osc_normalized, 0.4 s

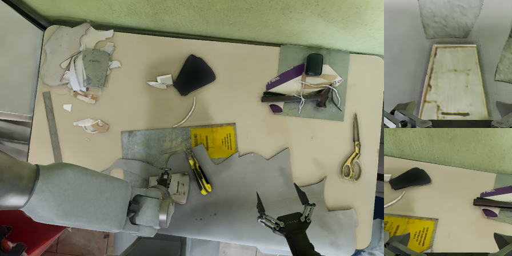R 302 -323 197, 78 26 -57, 30 -95 -2, 102. L 245 -26 34, 0 -9 -100, 100 0 0, 101. Camera 406 -91 914, 5 1 -100, 9 -100 0

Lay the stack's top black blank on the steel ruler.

[0.000, 0.000, 0.000, 0.000, 0.000, 0.000, -1.00, 0.441, -0.052, 0.276, -0.115, -0.004, 0.245, -1.00]
